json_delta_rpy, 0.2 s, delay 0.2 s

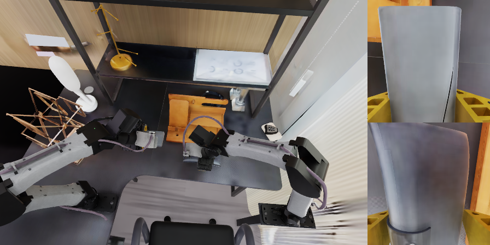R 213 -52 46, 14 19 -97, 99 -5 13, 75. L 240 199 153, 43 -31 -85, -89 4 -46, 53. Camera -87 14 842, 51 3 -86, 6 -100 0

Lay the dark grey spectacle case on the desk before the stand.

{"right": {"position": {"x": 0.3, "y": 0.1, "z": 0.9}, "grip": 0.66}, "left": {"grip": 0.45}}
